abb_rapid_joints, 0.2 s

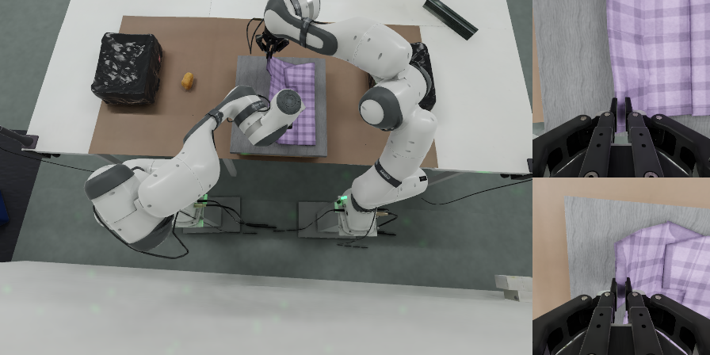R joints 13 25 28 -80 -2 105 35, 529 36 222, -7 15 -99, 11 -98 -16, 12. L joints -3 -38 -62 -134 -18 117 -45, 228 8 182, 25 11 -96, -4 -99 -13, 12. Camera -221 8 1101, 25 1 -97, 5 -100 0
T_ROB_R: MoveAbsJ [13.0,24.6,28.4,-80.3,-2.2,105.1,34.8], vmax, fine, tool0;
T_ROB_R: g_MoveTo 11.6;
T_ROB_L: MoveAbsJ [-2.8,-37.6,-61.9,-133.8,-17.7,116.7,-45.3], vmax, fine, tool0;
T_ROB_L: g_MoveTo 11.5;

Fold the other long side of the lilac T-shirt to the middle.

T_ROB_R: MoveAbsJ [6.7,17.1,29.4,-88.0,6.3,107.5,28.9], vmax, fine, tool0;
T_ROB_R: g_MoveTo 0.0;
T_ROB_L: MoveAbsJ [4.6,-34.0,-67.9,-123.9,-14.6,109.2,-47.6], vmax, fine, tool0;
T_ROB_L: g_MoveTo 0.0;
